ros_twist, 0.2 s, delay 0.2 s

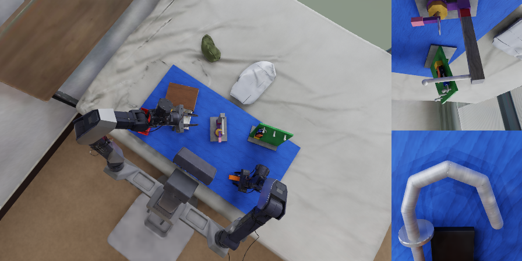R 249 -252 35, -16 41 -90, -93 -38 0, 56. L 358 98 334, 55 -69 -47, 82 57 11, 35. Camera 208 -14 1204, 13 9 -99, 55 -83 -1

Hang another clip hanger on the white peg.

right_twist: {linear: {x: 0.000, y: -0.003, z: 0.000}, angular: {x: 0.01, y: 0.01, z: -0.05}}
right_gripper: {position: 0.052}
left_twist: {linear: {x: 0.000, y: 0.000, z: 0.000}, angular: {x: 0.00, y: 0.00, z: 0.00}}
left_gripper: {position: 0.036}
